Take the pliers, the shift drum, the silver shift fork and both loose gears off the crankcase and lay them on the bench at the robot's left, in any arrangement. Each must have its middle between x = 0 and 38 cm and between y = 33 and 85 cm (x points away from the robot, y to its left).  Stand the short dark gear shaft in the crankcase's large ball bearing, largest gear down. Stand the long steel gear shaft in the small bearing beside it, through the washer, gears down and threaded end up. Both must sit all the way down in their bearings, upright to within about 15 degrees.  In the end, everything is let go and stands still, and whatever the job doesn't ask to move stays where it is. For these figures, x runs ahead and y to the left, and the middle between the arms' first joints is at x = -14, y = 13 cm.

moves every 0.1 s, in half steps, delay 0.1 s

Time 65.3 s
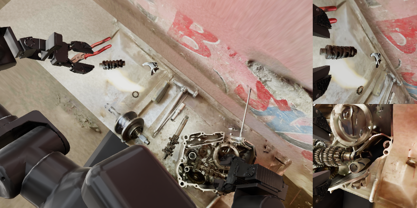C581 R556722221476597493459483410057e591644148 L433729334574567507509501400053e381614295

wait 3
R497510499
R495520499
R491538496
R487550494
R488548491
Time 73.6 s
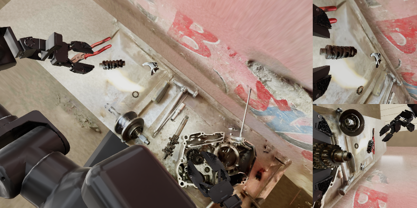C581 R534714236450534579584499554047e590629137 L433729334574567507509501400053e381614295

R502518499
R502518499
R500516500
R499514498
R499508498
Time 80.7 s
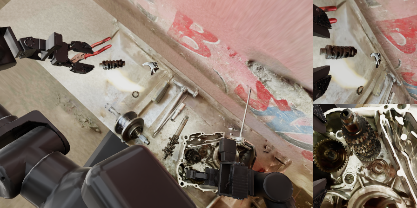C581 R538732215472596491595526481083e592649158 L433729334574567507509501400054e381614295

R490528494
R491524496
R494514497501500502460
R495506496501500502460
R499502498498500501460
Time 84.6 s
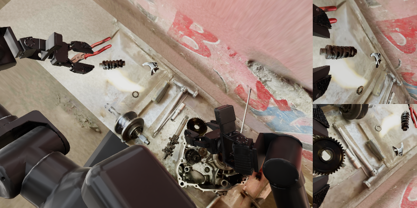C581 R532711266465585539591522534072e588659178 L433729334574567507509501400054e381614295

R400532587525482504490e472528547
R398536583524482502490
R393542579523484503490
R399548576522484501490
R396554573519484501490
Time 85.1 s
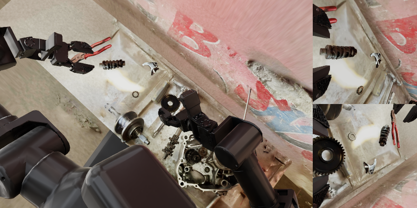C581 R508720289457574553585513551072e577669191 L433729334574567507509501400054e381614295

R397558570519486501490
R398562567517488502490e429536544
R400564563516488500490e421534544
R411564554513490502490
R422564546510492501490
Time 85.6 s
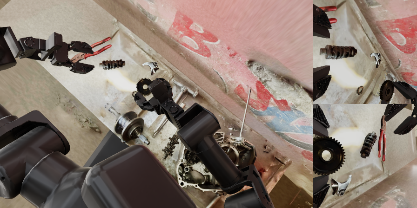C581 R483732308450563560578503562072e562676203 L433729334574567507509501400054e381614295

R447564536506496499490
R458560527504496500490
R473556518
R484554512
R488544507
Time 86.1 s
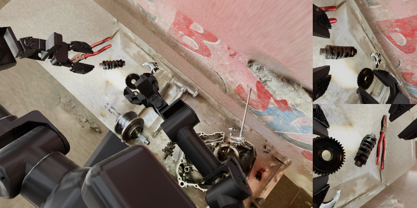C581 R472746317448560561576500565072e549679211 L433729334574567507509501400054e381614295

R490536506
R495520503500500500514
R497510499500500500510
R497502499500500500508
R498504497499500498505
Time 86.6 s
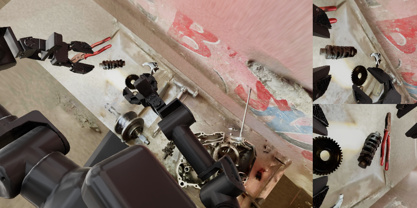C581 R470751318448560561576500565078e545679212 L433729334574567507509501400054e381614295

R501506497
R499504498
hold
R499504498
R499504498
R501504497
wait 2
R505490492 L507498496497498502475
R509480488 L516496491495496503475
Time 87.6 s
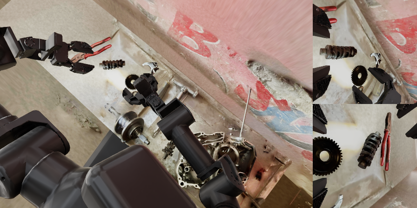C581 R470751318448560561576500565081e546679212 L434729334574567507510500400052e382613296

R521450473 L534490480492492507480
R533428462 L548486467489488509491
R553414448503502501500 L569478452486486511500
R564408439504506502500 L580476443483484515500
R578418428504508502500 L591472437481482516500
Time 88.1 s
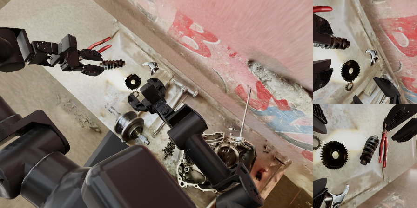C581 R480738308450561562578500563081e559678202 L445727327568573509521493403030e391601301

R581430420502508503500 L593470438480482514500
R586436417501510502500 L598468438480482514500
R587436419503512501500 L599468439481482516500
R587436419503512501500e548464388 L598470438480482514500
R588440418501510502500e543452384 L597472436480482514500e538478505
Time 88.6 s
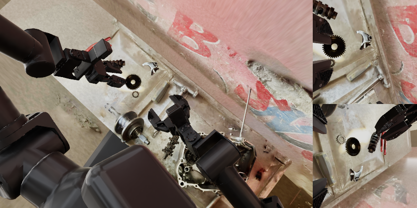C581 R503722288456560567583500555081e578670178 L467720312555583507541481411030e406587305

R587440419501510502500 L593480438482484513500e537494511
R591440421503512501500 L594484440483486510500
R590438419503512501500 L586496438482484513500
R590442417502510499500 L583504435482484513500
R585448415502510499500 L578514435482486513500e563538528
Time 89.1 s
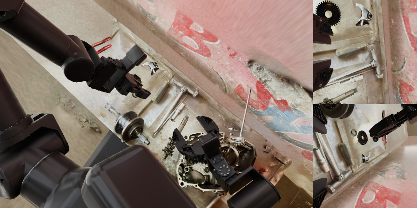C581 R527708267463559572589500546081e589647151 L489717299543590502559474423030e418586309

R580456411500512500500 L572520437484488512500e565546527
R571468400498512501500 L568528439484486509500
R564478392498514501500 L567534440484486509500
R553494381498514501500e485342525 L562540440484486512500
R549502374497516502500e483384531 L563540442484488512500
